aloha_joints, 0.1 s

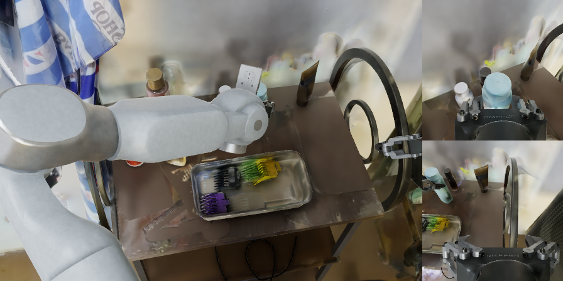R joints -105 -20 75 136 148 -28 57, 429 -226 227, 57 8 -82, 13 -99 -1, 102. L joints 140 61 -82 -98 -131 8 -34, 628 13 125, 65 -27 -71, -39 -92 0, 52. Camera -10 184 957, 55 -6 -84, -11 -99 0
[2.438, 1.069, -1.425, -1.718, -2.292, 0.134, -0.595, 0.51, -1.832, -0.344, 1.307, 2.366, 2.577, -0.489, 0.995, 1.00]

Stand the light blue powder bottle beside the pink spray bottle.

[2.434, 1.050, -1.429, -1.754, -2.325, 0.095, -0.654, 0.40, -1.832, -0.344, 1.307, 2.366, 2.577, -0.489, 0.995, 1.00]
